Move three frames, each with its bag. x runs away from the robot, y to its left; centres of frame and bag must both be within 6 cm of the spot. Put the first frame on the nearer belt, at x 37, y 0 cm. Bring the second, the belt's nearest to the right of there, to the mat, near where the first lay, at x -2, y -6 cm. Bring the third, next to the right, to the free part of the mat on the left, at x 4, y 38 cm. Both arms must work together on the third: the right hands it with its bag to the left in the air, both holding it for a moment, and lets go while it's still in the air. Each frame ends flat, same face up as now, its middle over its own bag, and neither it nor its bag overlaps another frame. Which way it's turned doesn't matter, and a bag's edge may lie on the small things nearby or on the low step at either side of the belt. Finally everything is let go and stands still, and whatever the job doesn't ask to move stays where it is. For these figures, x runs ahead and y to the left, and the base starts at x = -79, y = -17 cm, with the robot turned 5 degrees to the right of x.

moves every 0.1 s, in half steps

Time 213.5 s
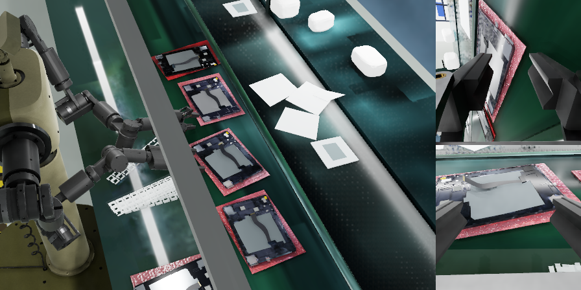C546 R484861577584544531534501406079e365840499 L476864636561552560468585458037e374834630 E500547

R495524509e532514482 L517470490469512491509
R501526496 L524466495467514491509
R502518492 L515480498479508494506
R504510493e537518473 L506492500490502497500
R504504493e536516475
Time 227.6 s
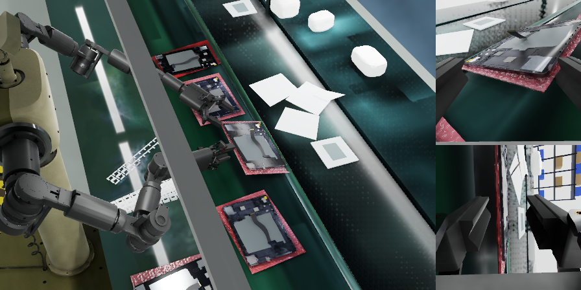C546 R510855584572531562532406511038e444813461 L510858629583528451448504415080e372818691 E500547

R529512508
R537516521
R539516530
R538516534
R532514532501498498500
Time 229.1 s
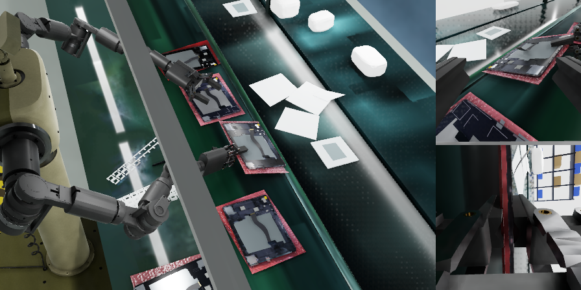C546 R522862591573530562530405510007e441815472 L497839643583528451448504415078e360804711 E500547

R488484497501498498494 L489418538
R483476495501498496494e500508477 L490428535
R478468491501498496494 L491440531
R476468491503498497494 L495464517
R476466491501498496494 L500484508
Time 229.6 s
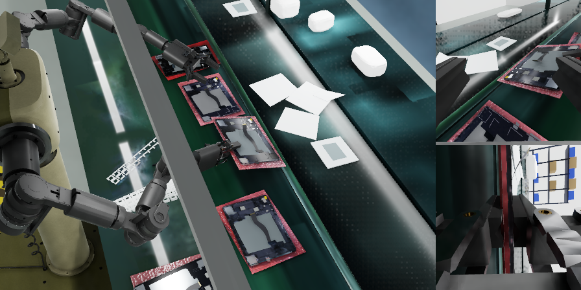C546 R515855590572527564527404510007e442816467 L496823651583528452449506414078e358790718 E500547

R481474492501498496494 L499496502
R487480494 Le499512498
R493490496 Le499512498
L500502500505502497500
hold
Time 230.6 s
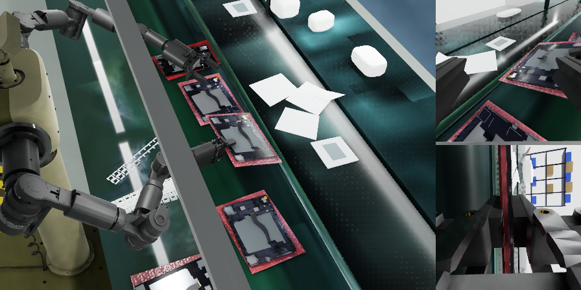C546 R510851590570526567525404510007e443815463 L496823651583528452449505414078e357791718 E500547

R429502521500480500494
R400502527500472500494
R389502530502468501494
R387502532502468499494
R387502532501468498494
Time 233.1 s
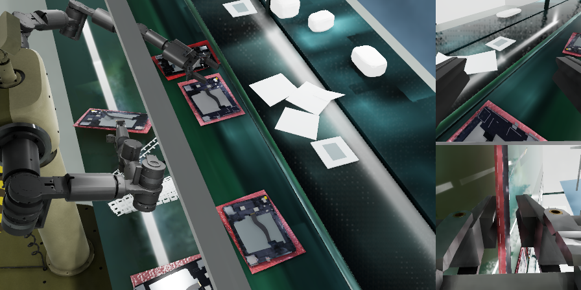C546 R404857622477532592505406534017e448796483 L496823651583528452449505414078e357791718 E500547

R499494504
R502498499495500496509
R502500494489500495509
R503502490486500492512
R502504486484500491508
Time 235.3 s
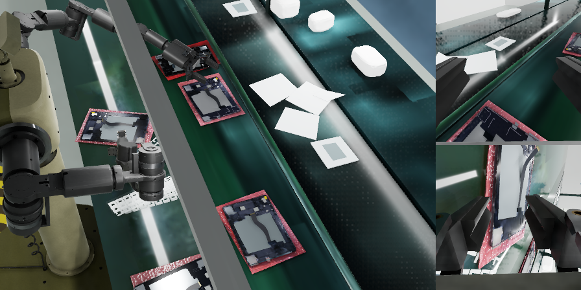C546 R411861605482546587494411546036e453782476 L496823651583528452449505414078e357791718 E500547

R580454490511530526507
R612436487516544538507
R625448478515548540510
R625460472517548540507
R616480465517550542509
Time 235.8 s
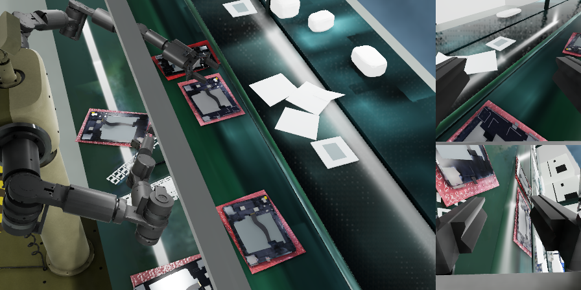C546 R440847600507530595541412525046e451798453 L496823651583528452449505414078e357791718 E500547

R616496459517550542507
R609506455517548542510
R606512452517548542507
R597514451517548542509
R594518448517550540507
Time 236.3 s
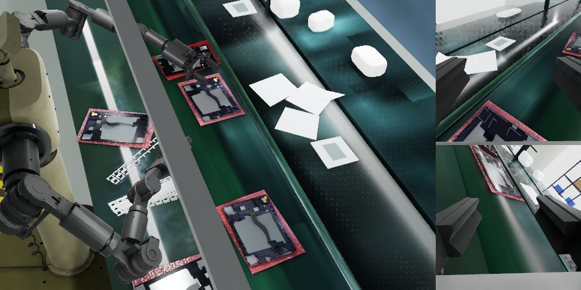C546 R467848589536524590574434488056e438819440 L496823651583528452449505414078e357791718 E500547

R589520445517550540509e428578496
R586522442517548542507
R582522439517548542509
R580520440517548540507
R575522436517548542510
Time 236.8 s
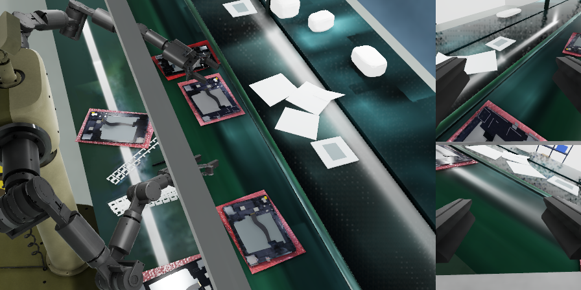C546 R493854570567532567574475438068e422835443 L496823651583528452449505414078e357791718 E500547

R570522431517548542507
R559522442515540534508e475524534
R545524453513532527506e483518530
R524528474508518517500
R509530492500506506500
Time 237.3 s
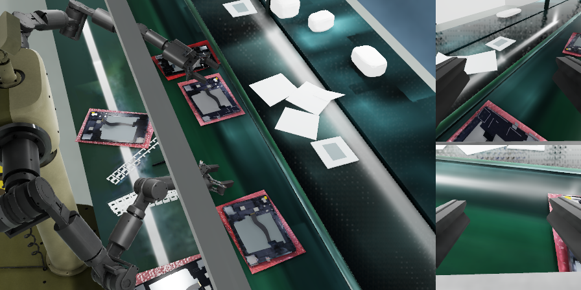C546 R506859558575543550556499417075e418839449 L496823651583528452449505414078e357791718 E500547

R502522499
R500514500
R498506499
hold
hold
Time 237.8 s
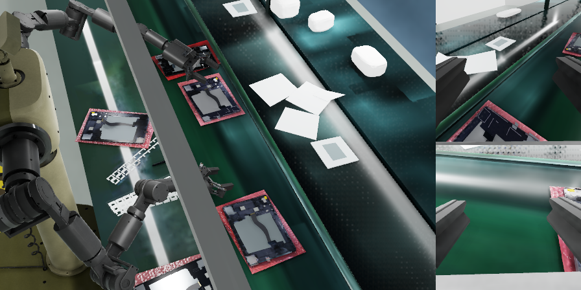C546 R506862558575544550556500417075e417840450 L496823651583528452449505414078e358791718 E500547

hold
L502500499e501506498
L509496492499500496500e504514493
L517492486503500490500e510520488
L525490480498498493500e516528482
L531486478498496491500e519536476
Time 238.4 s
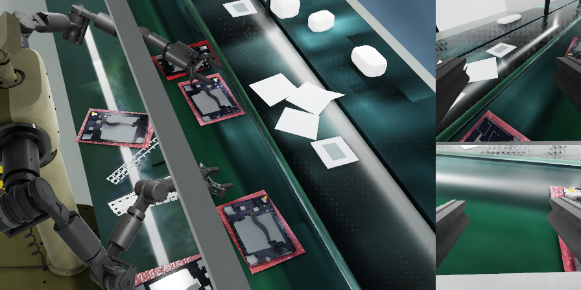C546 R506862558575544550556500417075e417840450 L499821648584524452449508414078e360795715 E500547

L536488475500496487500e522544469
L539490472500496487500e523550463
L539494472497494489500e525552457
L539498474500492487500e522556452
L538508476498490493500e522558446
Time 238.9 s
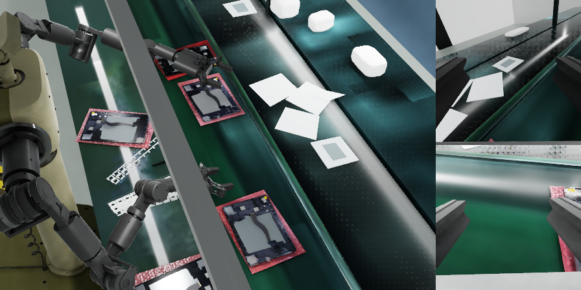C546 R506862558575544550556500417075e417840450 L509818641589514457455514412078e366809704 E500547

L536518475499490496500e519558441
L532524476501490496500e515564434
Re504508499 L528538475502490499500e511570428
Re504512499 L527556472503490503500e508576421
R502508501 L525578470504490507500e506576408
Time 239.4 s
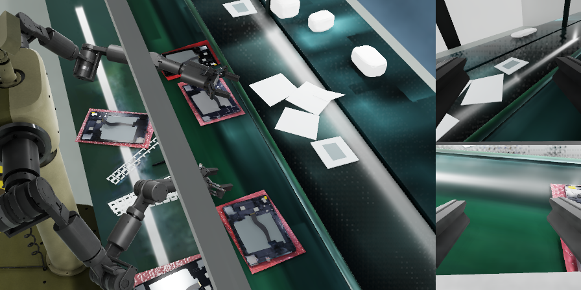C546 R505863557574544550556500417075e416840450 L518826634593511465463513408078e370823686 E500547

L520586466504490509500e500566406
L506582458500494513500e496552422
L498574458499498512500e492544429
L494574457499500512500e488540434
L491570454496500513500e488534440
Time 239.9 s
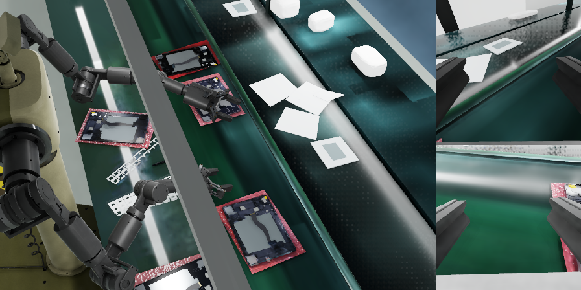C546 R505863557574545550556500417075e417841450 L518845622592521467464510407078e370835665 E500547

L488564455499502512500e487526444
L487556459497502512500e485518452
L487546465495500509500e486514461
L490534476498500508500e488510471
L493522488e490506485
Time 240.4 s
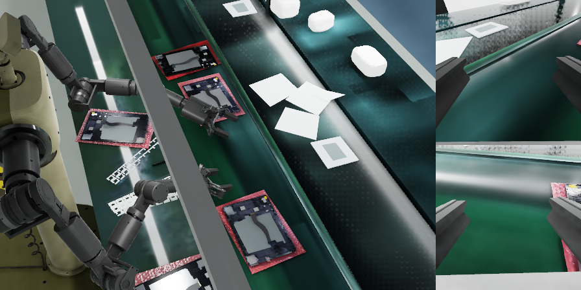C546 R505863557574544550556500417075e417841450 L515856612590527464462506408078e369839654 E500547

L497514497e491504495
L499510502
L499508504
L499508504
L501508502
L501506502
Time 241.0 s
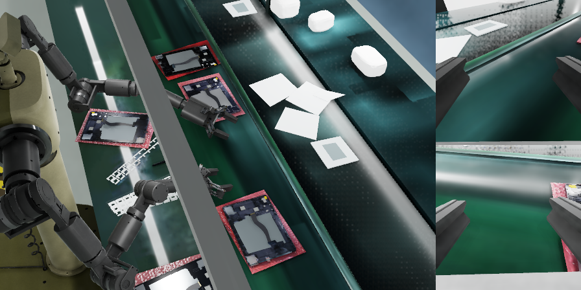C546 R505863557574545550556500417075e417841449 L515857612589528465462506408078e369839654 E500547

L499504502
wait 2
B501497494
B502494488
B502492484
B503490481
B503490480
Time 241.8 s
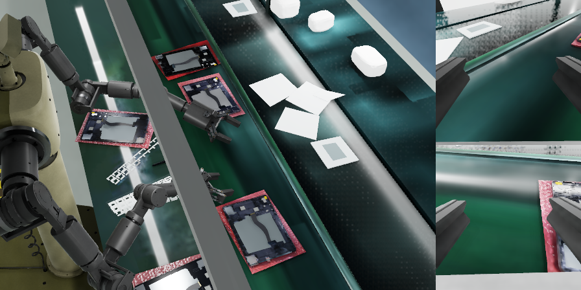C546 R507863551576545548553500415075e415841446 L518857605588528462459506409078e372839651 E500547

B503490480
B503490480
B503490480
B503490480
B504490480
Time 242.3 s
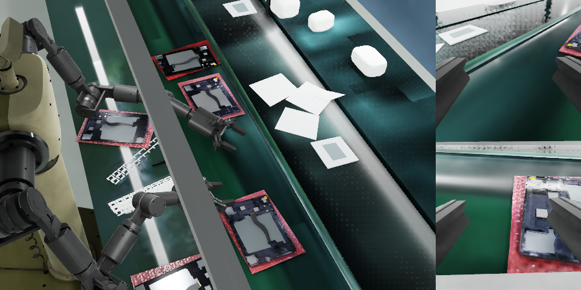C546 R508863540578545544549500413075e412841439 L522857594587528458455506411078e379839646 E500547

B504490480
B504490480
B503490480
B503490480
B503490480
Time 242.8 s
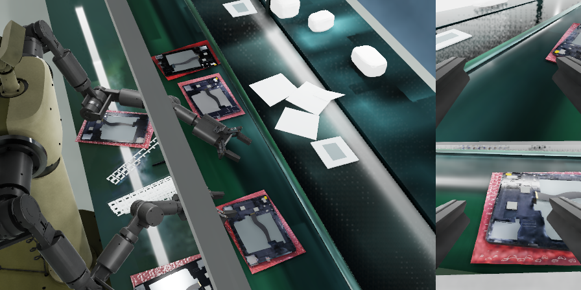C546 R509863530580545541546500411075e409841433 L526857583585528454451506413078e385839642 E500547

B503490480
B503490480
B504490480
B504490480
B504490480
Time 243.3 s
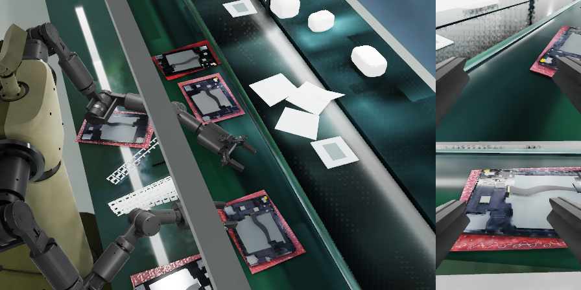C546 R510863517582545536541500409075e405841426 L529857570582528450447506416078e392839635 E500547

B503490480
B503490480
B503490480
B503490480
B504490480
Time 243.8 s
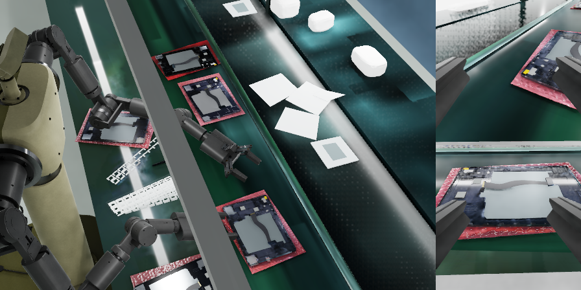C546 R510863506583545533536500407075e401841420 L532857557580528446443506418078e397839630 E500547

B504490480
B503493486
B502496491
hold
hold
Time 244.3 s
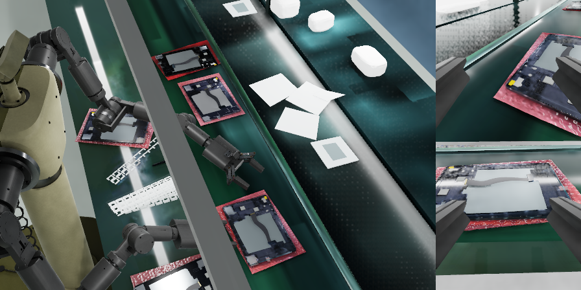C546 R510863499584545530533500406075e398841416 L533857549578528444440506420078e401839626 E500547

hold
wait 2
L500500498e502500504
L500494496498502498500e502500504
L500484496496502496500e500500502
L500476494494502496500e500500502
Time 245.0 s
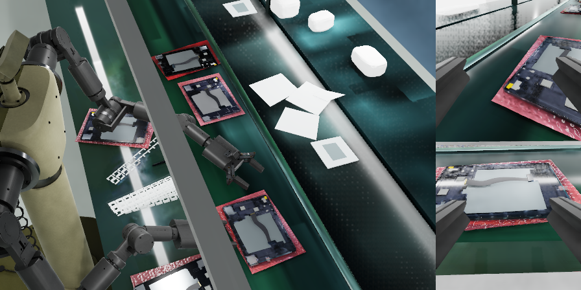C546 R510863499584545530533500406075e397841416 L533855548578526442439505421078e401839626 E500547

L502470492496502492500e502500502
L502464490494502492500e502500502
L502458492494502490500e502500502
L504454494492500490500e500500502
L506452498490500490500e500500500
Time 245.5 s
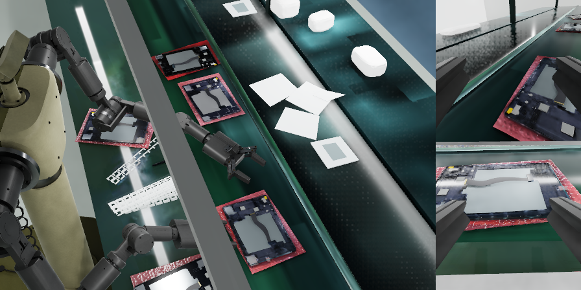C546 R510863499584545530533500406075e397841416 L534845547579516440439507421078e402839627 E500547

L506448500492500488500e500500502
L508448504490498490500e502500502
L510450508490496490500e502500502
L512454512492496490500e500502502
L511458518492494490500e500502502
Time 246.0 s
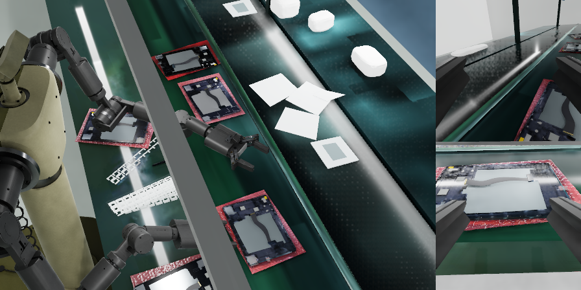C546 R510863499584545530533500406075e397841416 L537829549581501442442510419078e402839627 E500547

L513462522490492492500e500502504
L515470525492492496500e502500502
L517478527494492498500e502500502
L517486527498490498500e502500502
L515496527494490502500e500502504
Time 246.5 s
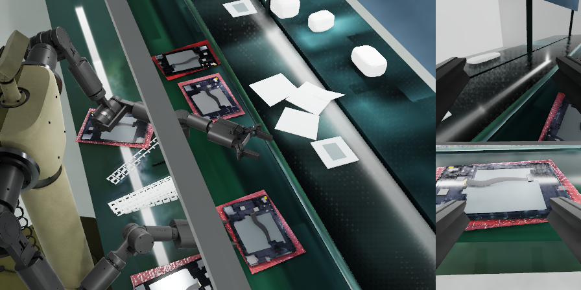C546 R510863499584545530533500406075e397841416 L541823556586495449450509414078e402839627 E500547

L515506525498492502500e500502502
L515516523496494508500e504500506
L511524518502494506500e502500506
L510532514504494508500e498502500
L506538508504496510500e500502498
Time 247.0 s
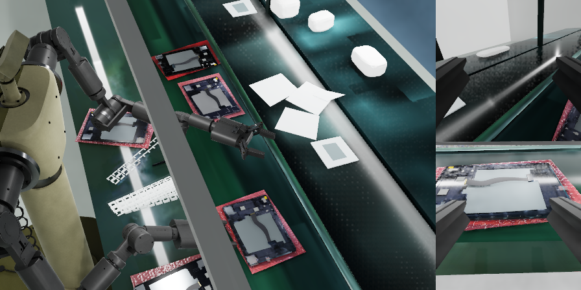C546 R510863499584545530533500406075e397841416 L545828562589500455455509411078e402838628 E500547

L502544500500500514500e500502498
L498548496502500514500e500500500
L492550490502502514500e500502502
L491550484506504512500e500500502
L487550480504506514500e502500502
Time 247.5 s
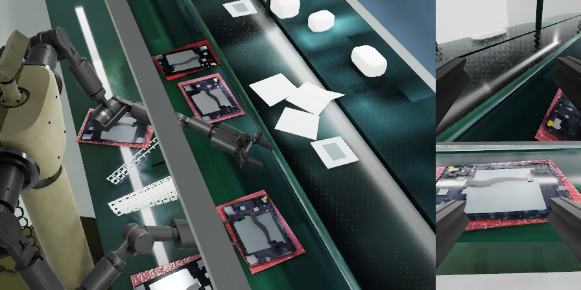C546 R510863499584545530533500406075e397841416 L543841560588513454453507412078e403838628 E500547

L483548477504508512500e500500502
L481546475502508512500e500502502
L479544473504510512500e500500502
L477538473504510510500e500500502
L477532473502508508500e500502502
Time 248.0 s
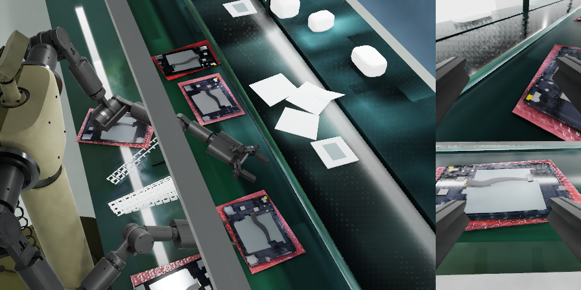C546 R510863499584545530533500406075e397841416 L538852553582523447445506417078e403838628 E500547

L479528475504508506500e500500500
L481524479502508506500e502500500
L485518481500506506500e502500500
L488514486500504504500e502500500
L492508492e500500500
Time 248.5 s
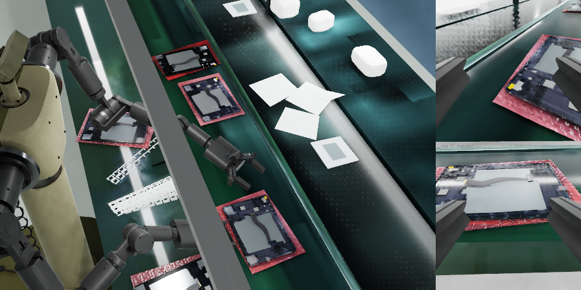C546 R510863499584545530533500406075e397841416 L534856548578527443440505420078e403839629 E500547

L498504498e502500500
hold
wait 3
R500512498502500498500 L498504498
R502522496 L498506498
R504532498502500496500 L500508500
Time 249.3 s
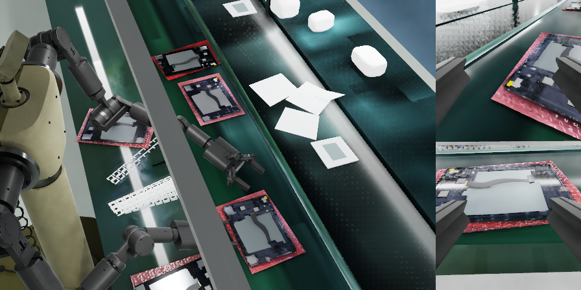C546 R511864499585542531534501406075e396842416 L534858548578527443440505420078e402839629 E500547

R506540494 L500508498
R504532496 L500508498
R504522500 L500510498
R506516502 L500510500
R508514502 L498510500e506498508
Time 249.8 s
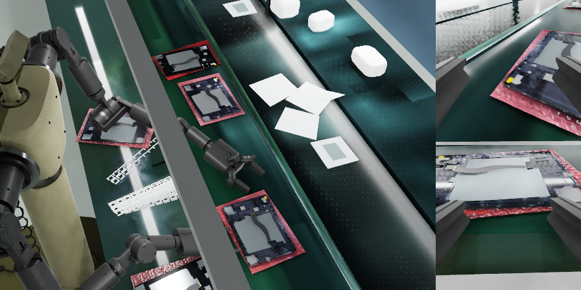C546 R513872498586542530533500406075e394843417 L533860548578527443440504420078e402839628 E500547

R512508504 L498510498e506498508
R514506506 L500510500
R520504509 L500508498
R526500511 L500508498
R530500513 L500510500502502502500
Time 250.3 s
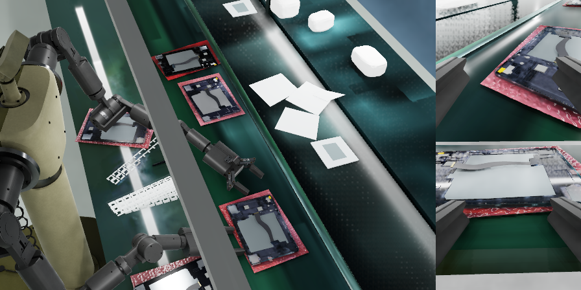C546 R517873500586542531533501406076e396842419 L533862548578528443440505420078e403839629 E500547

R532500515 L500510500
R532500515 L500508500e496504494
R532500515 L500508498e494506492
R532500515 L500508496
R532500515 L500510498
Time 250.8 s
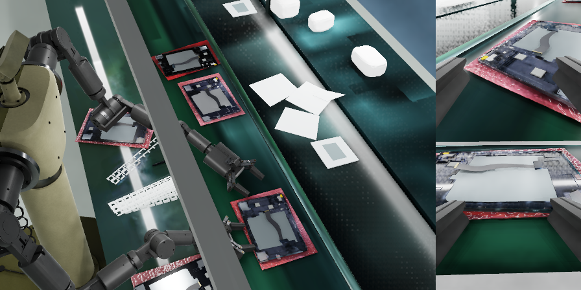C546 R526873503586542530533501406076e403839426 L533865547577529443439506421078e403838629 E500547

R530500515 L500510498
R530500513 L500510500
R530500513 L498508500
R530500515e515492526 L498508498
R530500513e513492528 L500510498
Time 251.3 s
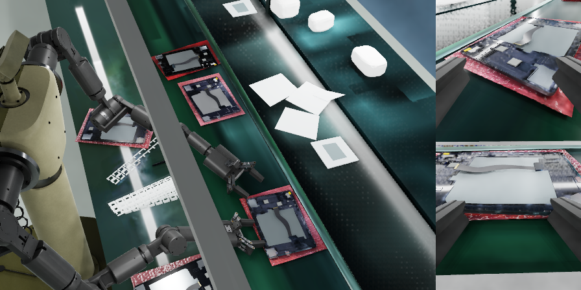C546 R534873507586541530534500406076e409836431 L533867547577529443439505421078e403838628 E500547

R530500515 L500510498
R528500513 L500508498
R526500513 L500508498
R518500509 L500510500
R512500504 L500510500
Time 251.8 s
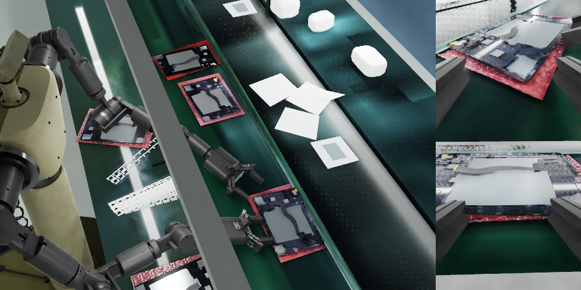C546 R540873510586541530533500406076e413832436 L533869546577529443439505421078e403838628 E500547

R506500502 L500508498
L498506498
hold
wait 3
R502502502
R504502502
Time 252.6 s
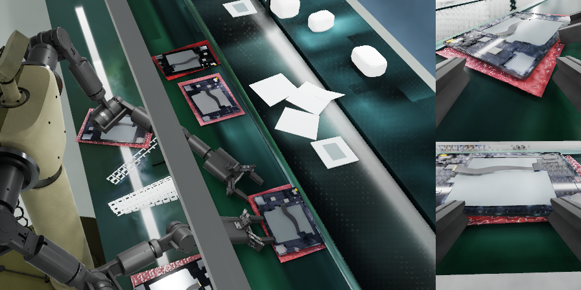C546 R541873510586541530534500406076e413832437 L533870546577529443439505421078e403838627 E500547

R506502502
R506500502
R504500502
hold
hold
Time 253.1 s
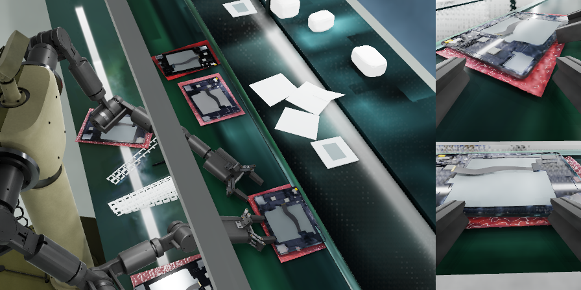C546 R542873510586542530533500406076e414831438 L533870546577529443439505421078e403839627 E500547

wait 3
R496498498 L500506502
R490494496 L498512504500498498500
R482492493 L498514502
R478488491 L498514500
R482480491486494494500 L502508502
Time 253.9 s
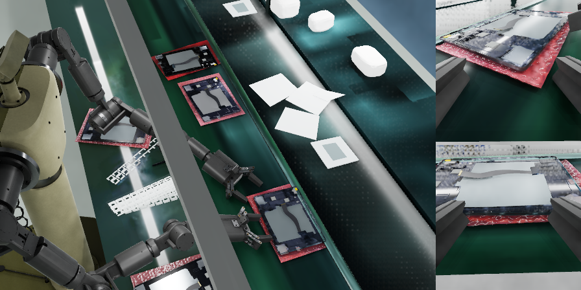C546 R539869510586541531534499406076e413833435 L533872546578527443440505420078e402839626 E500547

R488476492474490489500 L506506502
R494470492464486487493 L510504504
R498466494458484485493 L510502504
R500464494458484483490 L510502504
R498466496458484483495 L512502506
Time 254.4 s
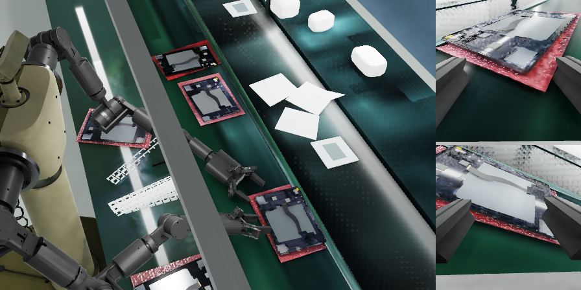C546 R537862508587540528544462419067e416829429 L535872547577527443440505421078e404837627 E500547

R498476494458484485493 L510502504
R498486494458484485494 L510504504
R498490494458484483491e510488486 L506500504
R498492496458482485495 L502496502
R498494494458484485493 L502492504
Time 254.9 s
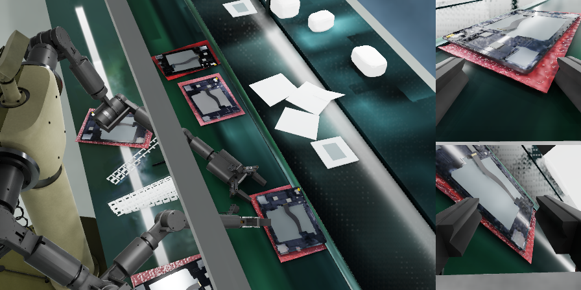C546 R536858507589538527546427450055e420823424 L536872547577528443439505421079e406836628 E500547

R500492494458484483500 L502486502
R498494496458482485492 L502480502
R498494494458484485495 L502476502
R498492494458484483492e508488490 L504474502
R498492496458482485495 L504472504
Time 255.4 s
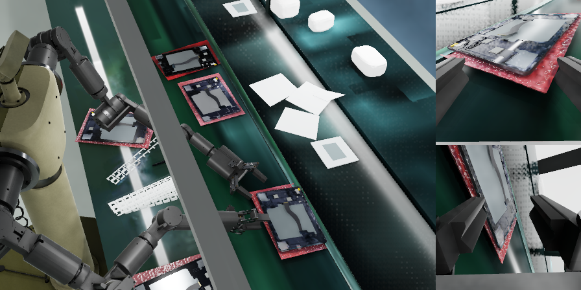C546 R535856506590535527539408492043e424818421 L536867547577529443439505421079e406836628 E500547

R498496496464486487493 L506472504
R498494496470488487500 L506472504
R500498498482494493500 L506474504
L508474504
L506484502
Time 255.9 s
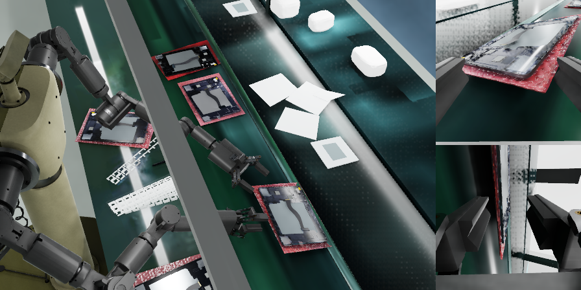C546 R535856505590534527532406511038e425815419 L538860548577528443439505421079e407835630 E500547

L504492502
hold
hold
hold
hold
R508504500
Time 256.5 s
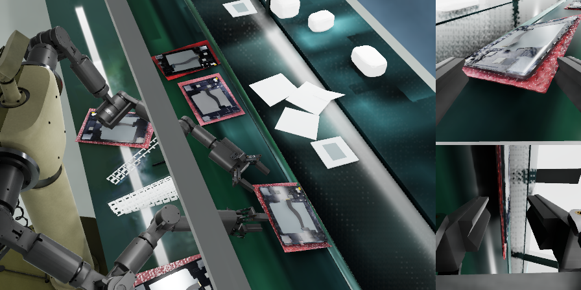C546 R535856505590534526532406511038e426815420 L538859548577528443439505421079e408835630 E500547

R516508500
R532514505
R544518509502500498500
R548518513
R550518517 L500502500
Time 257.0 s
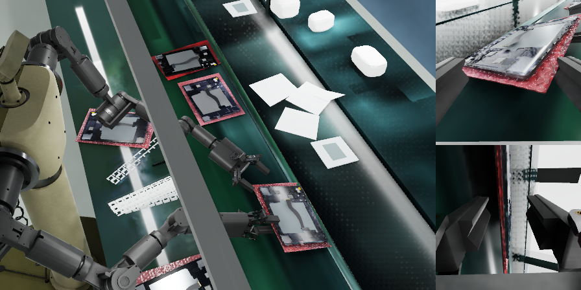C546 R546860506590534526532406510038e427815427 L538859548577528443439505421079e408835630 E500547

R542516517
R534512513
R518510509500500498479 L490498510
R504504504502500498479 L479496517
R498504500502500498471 L463494529
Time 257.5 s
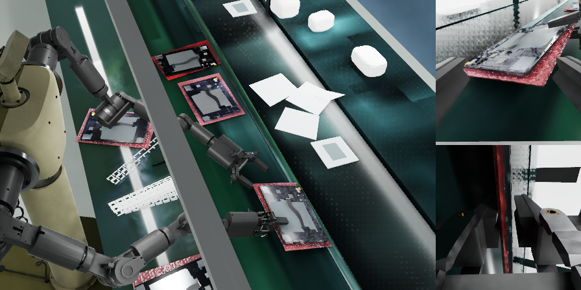C546 R552862508591532526531405510013e428814434 L537856550577527443439506421078e406836632 E500547

R496504498500500498486 L449492537502500498500
R496504498500500498493 L447496530512502492500
R498502500500500500493 L447498520522502487500
R498500500500500500494 L448498512529502481493
L450498509533502477493
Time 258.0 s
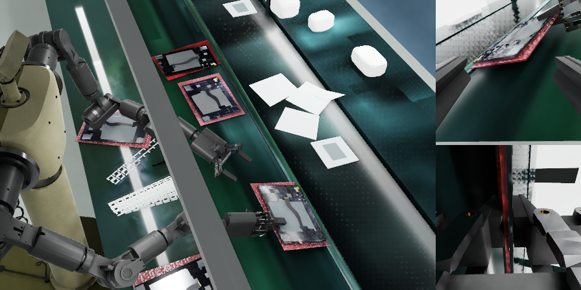C546 R551862509591531527530405510007e427816434 L521854557580527447440528425074e392845638 E500547

R494494500 L450498507535502477492
R488484498502500498494 L450498507535502479500
R480474495502502496494 L450498507533504479495e456518509
R474466493502502496494 L450498507533504477495
R466466499502502494494 L452498507535502477494
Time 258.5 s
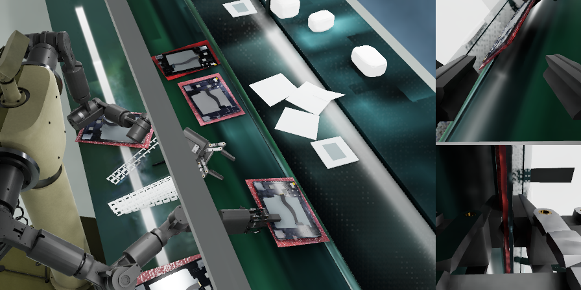C546 R546856508592528526527404508007e425817429 L508852558584525453448563442064e379850638 E500547

R462470501502502494494e482524483 L450496505535502477500
R443482522500502496494 L450496507533504477494
R427490540502504496494 L450498507533504477500e457510517
R416496552502504496494 L450498507535502477494
R410498559502504494494 L450496507535502477500
